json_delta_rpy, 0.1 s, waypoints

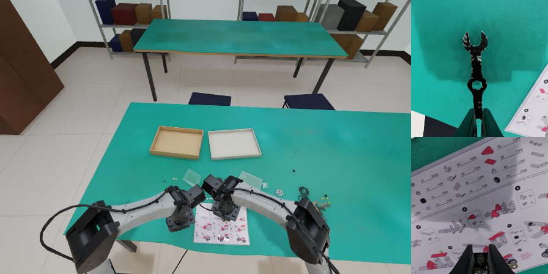R 252 -41 52, 0 -1 -100, -38 -93 1, 13. L 206 132 48, -2 2 -100, 35 -94 -2, 8. Camera -46 25 883, 66 3 -75, 5 -100 0

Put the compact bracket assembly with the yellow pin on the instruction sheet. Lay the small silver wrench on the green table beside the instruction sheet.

{"right": {"position": {"x": 1.2, "y": 9.5, "z": -27.6}, "rotation": {"roll": -0.2, "pitch": 0.5, "yaw": -0.9}, "grip": 0.08}, "left": {"position": {"x": 0.9, "y": 2.8, "z": -20.9}, "rotation": {"roll": -0.9, "pitch": -0.6, "yaw": -1.2}, "grip": 0.04}}
